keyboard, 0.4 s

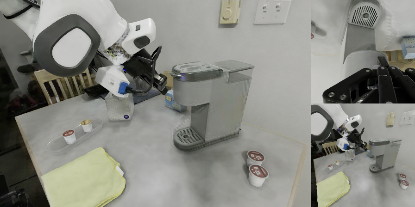R 12 195 460, 50 79 37, -59 0 81, 0. Camera 446, -3 46 89, 100 6 0

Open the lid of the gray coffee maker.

-
